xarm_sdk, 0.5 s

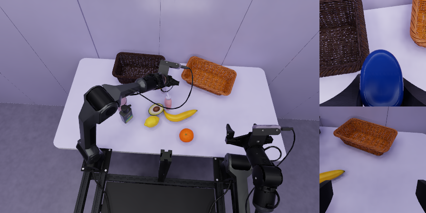R 116 -301 267, 88 5 -48, 8 -100 4, 100. L 402 19 156, 62 -8 -78, -16 -99 -3, 34. Camera -185 19 953, 47 1 -88, 7 -100 2
right.set_servo_cartesian([115.7, -301.4, 266.5, 175.2, -61.3, 8.5])
right.set_gripper_position(850)
left.set_servo_cartesian([402.4, 19.1, 155.8, -178.0, -38.4, -10.2])
left.set_gripper_position(292)

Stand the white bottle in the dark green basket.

left.set_servo_cartesian([403.8, 19.5, 171.7, -178.6, -38.9, -9.9])
left.set_gripper_position(0)
